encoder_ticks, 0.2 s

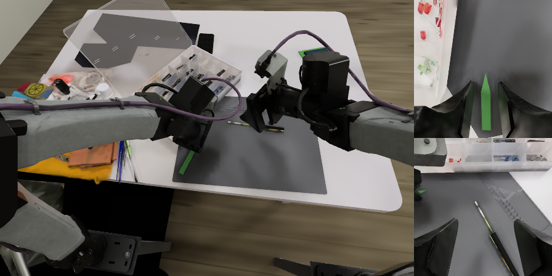R joints 25 99 56 12 -28 -15, 384 -51 113, 49 74 -46, 83 -56 -1, 75. L joints -36 104 61 -24 -7 -14, 305 105 20, 39 -13 -91, -34 -94 -1, 31. Camera 50 1 561, 45 11 -88, 12 -99 -7
2335,3171,2680,2184,1735,1881,75,1644,3227,2740,1774,1974,1884,31

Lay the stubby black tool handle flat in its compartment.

2335,3171,2680,2184,1735,1881,75,1648,3162,2763,1712,1980,1904,32
